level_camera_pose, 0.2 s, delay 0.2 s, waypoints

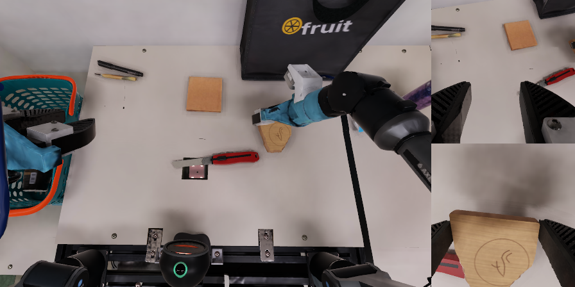R 153 525 215, -25 94 22, 96 22 16, 89. L -222 305 122, 31 77 56, 94 -14 -32, 48. Camera 585, -1 96 28, 100 1 0
R538631304475594522596522516089 L444576281531577556594486468048

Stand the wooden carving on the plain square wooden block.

R538628305469591529591537481067 L454579287541577549588479458048
